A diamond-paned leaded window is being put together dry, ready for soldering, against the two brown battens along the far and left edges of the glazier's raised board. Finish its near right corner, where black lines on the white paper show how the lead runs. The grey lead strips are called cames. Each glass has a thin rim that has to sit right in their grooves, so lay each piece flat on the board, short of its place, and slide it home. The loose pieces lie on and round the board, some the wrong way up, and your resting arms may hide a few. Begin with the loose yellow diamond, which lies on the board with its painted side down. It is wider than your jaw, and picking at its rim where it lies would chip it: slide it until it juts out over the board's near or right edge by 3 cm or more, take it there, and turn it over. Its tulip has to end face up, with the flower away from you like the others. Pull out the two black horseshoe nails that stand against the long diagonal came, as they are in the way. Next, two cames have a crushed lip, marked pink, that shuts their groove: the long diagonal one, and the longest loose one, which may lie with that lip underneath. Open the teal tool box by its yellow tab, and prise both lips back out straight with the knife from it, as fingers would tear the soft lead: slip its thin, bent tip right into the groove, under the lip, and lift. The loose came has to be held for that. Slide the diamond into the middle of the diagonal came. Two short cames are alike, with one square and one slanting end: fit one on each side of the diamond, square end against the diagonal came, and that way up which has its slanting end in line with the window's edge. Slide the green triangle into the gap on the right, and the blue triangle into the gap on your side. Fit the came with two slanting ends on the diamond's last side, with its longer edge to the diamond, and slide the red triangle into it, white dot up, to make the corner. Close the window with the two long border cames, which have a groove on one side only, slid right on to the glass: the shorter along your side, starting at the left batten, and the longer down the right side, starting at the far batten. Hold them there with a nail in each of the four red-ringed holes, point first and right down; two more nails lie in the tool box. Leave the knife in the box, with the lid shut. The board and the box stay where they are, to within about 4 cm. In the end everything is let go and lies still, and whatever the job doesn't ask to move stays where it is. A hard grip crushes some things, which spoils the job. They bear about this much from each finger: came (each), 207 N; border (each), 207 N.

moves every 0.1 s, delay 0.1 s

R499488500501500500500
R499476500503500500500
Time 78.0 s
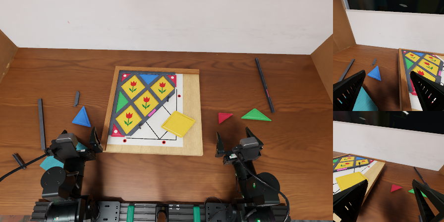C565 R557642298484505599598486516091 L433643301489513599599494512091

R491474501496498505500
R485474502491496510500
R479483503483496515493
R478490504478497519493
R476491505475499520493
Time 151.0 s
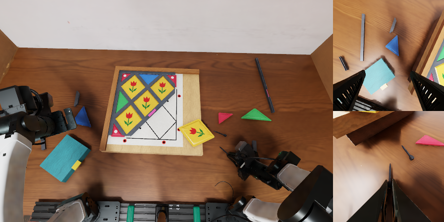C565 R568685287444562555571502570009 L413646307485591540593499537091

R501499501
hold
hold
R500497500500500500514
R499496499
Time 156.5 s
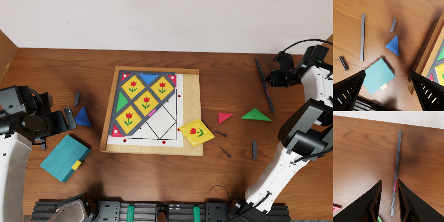C565 R619665368491584553599501515031 L413646307485591540593499537091

R506515514496506500500
R504515513497506499500
R502515511497505499500
R501515510496505499500
R502515510496504500500
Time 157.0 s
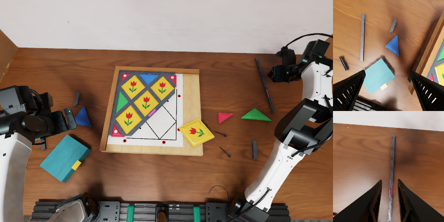C565 R622664373494584553600501510031 L413646307485591540593499537091

R503516510496504500500
R501516508497504499500
R499517506497503499500
R498516504497502499500
R498516504498502499500
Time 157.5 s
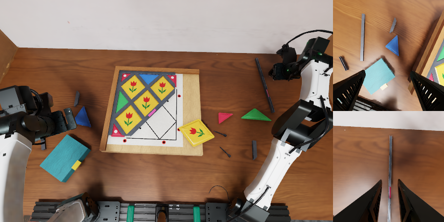C565 R623664375495585553600501507031 L413646307485591540593499537091

R497516503497502500500
R497517502497502500500
R497517501497501500500
R498512500
R500507499
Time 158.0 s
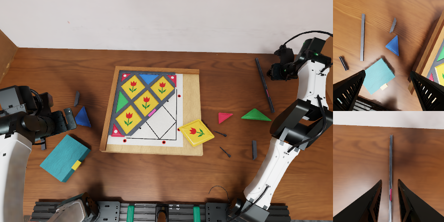C565 R623666376496585552600501506031 L413646307485591540593499537091

R500506498
R500504499
R500502499
hold
hold
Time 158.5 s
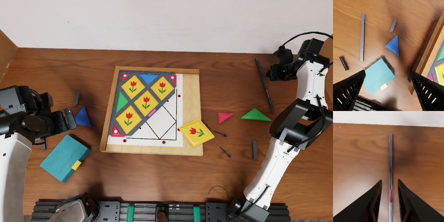C565 R623668376497586551600501506031 L413646307485591540593499537091

hold
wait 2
R501510498
R502521496
R501516493
R502505495
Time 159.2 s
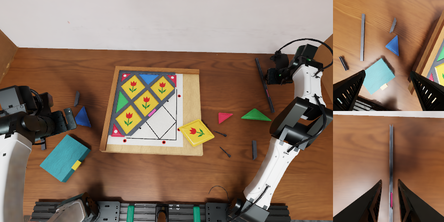C565 R622676375496587549600502505031 L413646307485591540593499537091

R503497499503500499500
R504498498
R504491499
R505488501503500499500
R505489501503500498500
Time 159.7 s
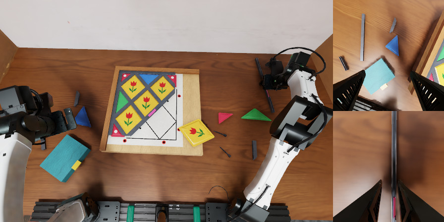C565 R622683374495588548600503505031 L413646307485591540593499537091

R505492501503500498500
R504493500
R505492500
R505492501503500499500
R504495500
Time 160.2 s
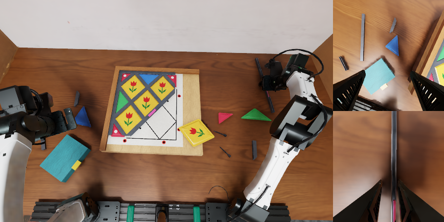C565 R622685374496587549600502505031 L413646307485591540593499537091

R504495499
R503494498
R503494498
R504494498
R503494498
R503494498
R503494498
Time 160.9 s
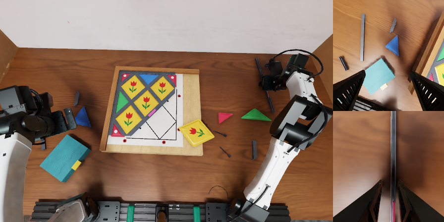C565 R622685375496587550600501505031 L413646307485591540593499537091

R503495498
R503495498
R503495498
R503495498
R503495499
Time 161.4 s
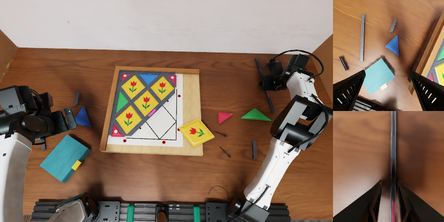C565 R622685374495586550600502506031 L413646307485591540593499537091

R503495500
R502495500
R502495501
R502495501
R502495502
R501495502
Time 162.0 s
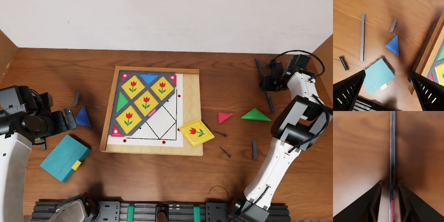C565 R623685374495587550600503506031 L413646307485591540593499537091

R501495502
R501495502
R500496503
R499496503
R499496503
R499496503
R499496503
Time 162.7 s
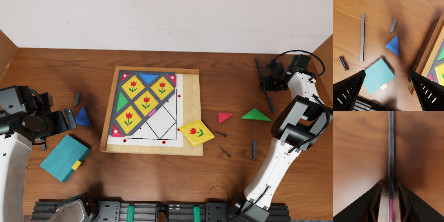C565 R623685373496587550600502505031 L413646307485591540593499537091

R499497503501500500492
R499498503501500500492
R499497503501500500484
R499497503501500500485
R499498502501500500488
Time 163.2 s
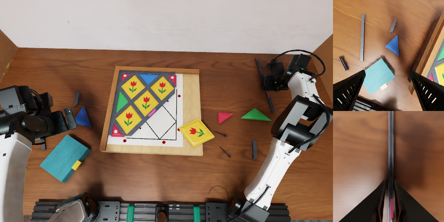C565 R623684374496587550600501505014 L413646307485591540593499537091

R499499501500500500491
R498500501500500500493
R499500501500500500495
R499500501500500500495
R499484501 L522488500500511497491
R499469500 L544475501501522495491
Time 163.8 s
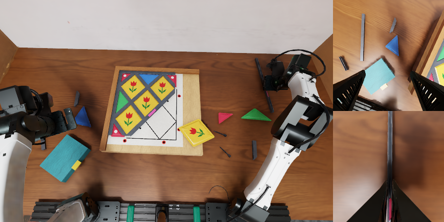C565 R623684374496587550600502505009 L414646306485591538593499537089

R493456501503497499491 L560461504504531494487
R487449502507495498491 L567452507507535493491
R468447499511488497491 L569452503507536492487
R447454494512482497491 L569455501506536491491
R431465489512477498491 L569456497506535490489
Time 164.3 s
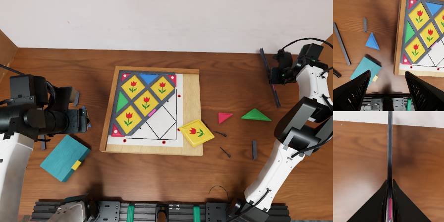C565 R620666373497583556600497509009 L437634304508592538600491500068

R426475486511474499491 L570457495505535490492
R427482482511473499491 L570459492503535489494
R429483480512473499491 L569459489502535489500
R427489477514472498491 L569459486502535489500
R424495475515471498491 L569458484503536488500
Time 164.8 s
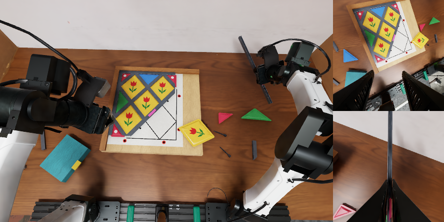C565 R594650368483570569592486536009 L464617300535589530588481456057

R422501470514470498491 L547471488502525491500
R422506467514470498491 L525484494502514493500
R424505465515470498491 L510493497501506496500
R426504463515470497491 L507494498501504497500
R427504460516470497491 L506495498501504498500
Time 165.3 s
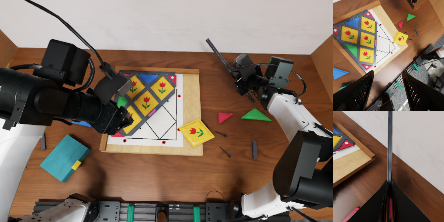C565 R566645359461552576573467560009 L477610297547586522573476437057

R428504458517470497491 L506495498501503498500
R430505454516470497491 L505496498500503498500
R432506452516470497491 L503498499
R435505451518470497491 L502499500
R436505449518470497491
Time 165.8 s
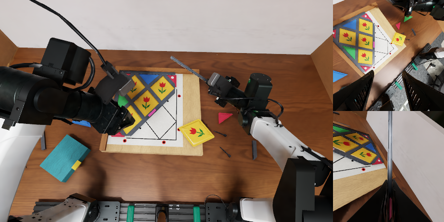C565 R539640345436532570546443568009 L478608296549585520571475434057

R438506447518471497491
R440506445519471497491
R444506444519472498491
R447507444519472498491
R451507444519473498491
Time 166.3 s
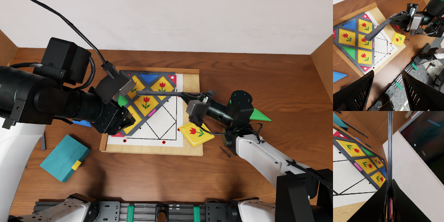C565 R515634327414513550521420556009 L478608296550584520571474434057

R453507444520474498491
R470512460512482498491
R486517477503490497491
R497521490497496497491
R499520494496498497491
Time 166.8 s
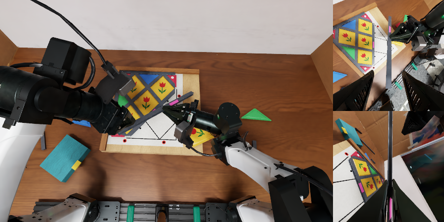C565 R501630313404503528508408538009 L478608296550584520571474434057

R499520495495499498491
R499519495495499498491
R499517496495499498491
R499512498497499499491
R499509499
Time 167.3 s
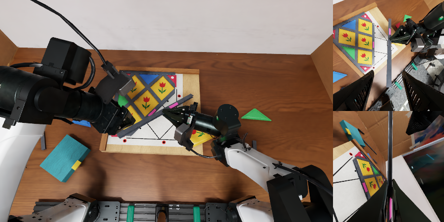C565 R501633312404505527507408540009 L478608296550584520571474434057

R499505499
hold
hold
hold
hold
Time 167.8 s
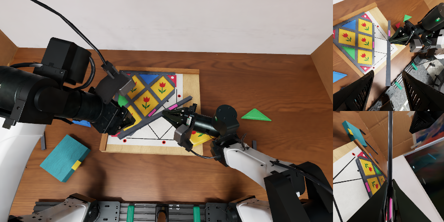C565 R500635312404506527506409541009 L478608296550584520571474434057

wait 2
L506510502
L513520504
L517530505
L515534502497497502500
L513532501498496502500
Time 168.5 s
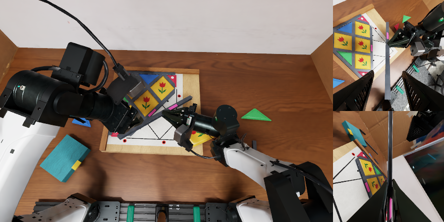C565 R500635312404506527506409541009 L484614299551583520568475431057

L510529500498496502500
L506523500498496501500
L501515499499496501500
L498509498499497501500
L499510498
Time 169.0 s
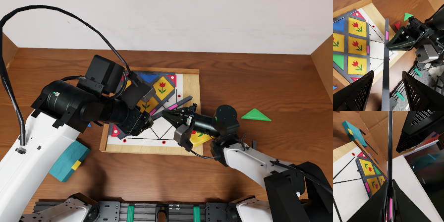C565 R500635312404506527506409541009 L489622300551584520569474433057

L501512500
L501514499
L499512499
L499511499
L500512500
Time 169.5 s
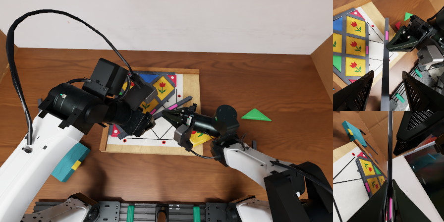C565 R500635312404506527506409541009 L491625301551584520569474433057

L501513500
L500515499500499501500
L499513499
L498511498
L497507498
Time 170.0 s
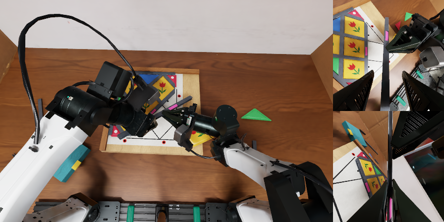C565 R500635312404506527506409541009 L492627301551584520569474432057

L497507499
L497507499
L496507499
L497504498
L498501499
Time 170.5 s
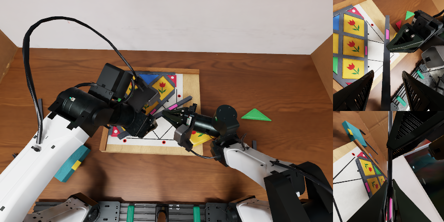C565 R500635312404506527506409541009 L492629301550584520570474433057

hold
L499499499500500500494
L500499499500500500494
L500500500500500500488
L500500500500500500488
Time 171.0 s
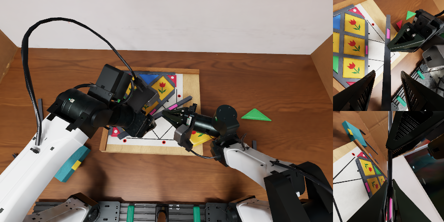C565 R500635312404506527506409541009 L491629301550584521570475433049

L500500500500500500488
L500500500500500500488
L500500500500500500488
L500500500500500500488
L500500500500500500488
